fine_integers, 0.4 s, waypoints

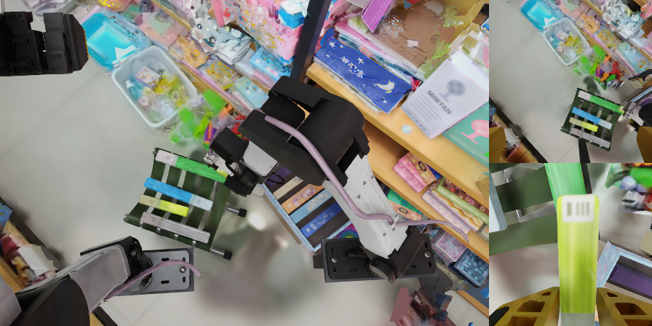R 213 25 -167, 10 18 -98, 82 -57 -2, 24. L 275 277 326, 52 1 -85, 0 -100 -1, 93. Camera -2 27 704, 28 -2 -96, -6 -100 0
21342,2492,-16657,-26736,-13950,-2620,2353,27548,27666,32606,-30131,17,-8438,9324

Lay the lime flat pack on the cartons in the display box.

21369,-9416,-18062,-29185,-9134,-3126,1896,27565,27632,32583,-30119,14,-8445,9396
